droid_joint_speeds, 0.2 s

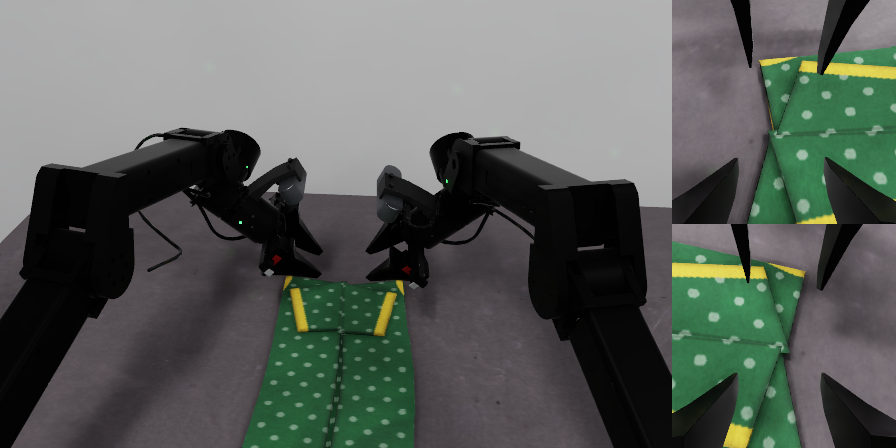R joints 16 153 144 -53 -38 -75, 550 -35 58, 17 70 -69, 96 5 29, 50. L joints -14 156 146 -56 43 67, 550 53 56, 13 -73 -67, -99 -6 -14, 51. Camera -309 -53 564, 88 8 -46, 9 -100 0

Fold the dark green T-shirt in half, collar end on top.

[0.00, 0.12, 0.11, 0.02, 0.00, 0.00, 0.45, 0.01, 0.11, 0.05, 0.08, 0.00, 0.01, 0.45]
